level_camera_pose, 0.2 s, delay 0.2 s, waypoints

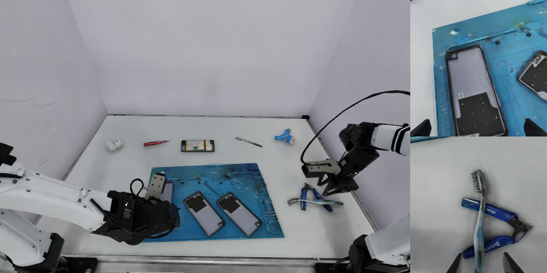R 401 567 397, -28 96 0, 4 2 100, 39. L -142 592 345, 8 67 74, 98 10 -20, 92. Camera 656, 1 65 76, 100 -1 0
R600642349472596500504502600039 L464648336508567574598510480092

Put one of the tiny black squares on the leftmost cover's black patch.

R600640348472596500505502600040 L469643345517579558584519449021
